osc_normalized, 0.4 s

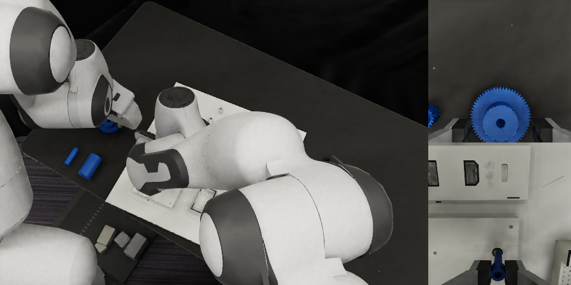R 337 202 44, -19 -2 -98, 11 -99 0, 12. L 383 444 34, 0 0 -100, 11 -99 0, 53. Camera 37 -89 1035, 38 23 -89, 52 -86 0

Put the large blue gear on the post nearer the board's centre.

[-0.007, 0.004, -0.004, -0.002, 0.004, -0.002, 1.00, 0.001, 0.001, -0.046, 0.000, 0.000, 0.000, -0.36]
